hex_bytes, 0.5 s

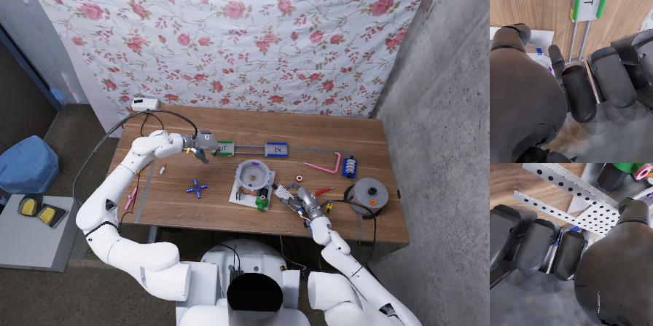R 203 1140 512, -63 74 24, -48 -13 -87, 47, tips -62 -136 230, -61 -196 232, -21 -142 134, -1 -145 130, 17 -145 120. L -127 1060 654, -13 98 17, 68 -4 73, 27, tips -76 149 215, -76 187 216, -35 150 115, -15 151 116, 7 157 113. Camera 1264, 2 86 51, 100 -2 0

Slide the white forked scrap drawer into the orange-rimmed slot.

49D83C8DD6FF521803FFF8008008008008008008008008008008008008008008007C98637167FE5476C9BA5800800800800800800800800800800800800800800800
